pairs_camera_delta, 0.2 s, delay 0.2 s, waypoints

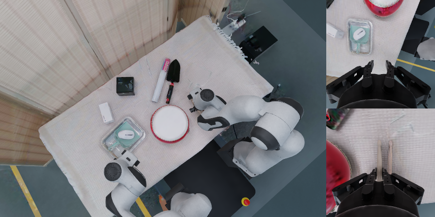R 219 -2 1478, -1 20 98, 86 -50 11, 15. L -189 308 1188, 0 21 98, 78 62 -13, 40. Camera 1484, 0 -21 -98

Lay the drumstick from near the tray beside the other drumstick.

R: position x=-3 y=-3 z=+6 rotation rx=-0.7 ry=+0.4 rz=-1.1 grip=-15 | L: position x=-1 y=-1 z=+2 rotation rx=-0.1 ry=+0.1 rz=-0.1 grip=+1
